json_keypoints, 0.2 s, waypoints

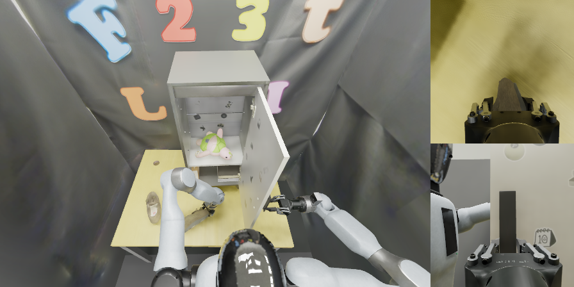R 278 -157 498, -7 98 17, 100 7 0, 30. L 419 128 36, 5 21 -98, -77 -62 -17, 54. Camera -40 72 1266, 67 -1 -74, -1 -100 0
{"right": {"points": [286.6, -274.9, 477.3, 253.0, -158.8, 497.8, 303.0, -155.2, 497.9]}, "left": {"points": [413.2, 102.9, 153.8, 390.4, 104.7, 30.3, 447.6, 150.3, 42.7]}}

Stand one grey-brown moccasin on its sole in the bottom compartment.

{"right": {"points": [289.6, -276.8, 477.3, 272.5, -159.4, 497.8, 292.5, -158.2, 497.8]}, "left": {"points": [413.2, 102.9, 153.8, 406.0, 117.2, 33.8, 431.5, 137.7, 39.2]}}
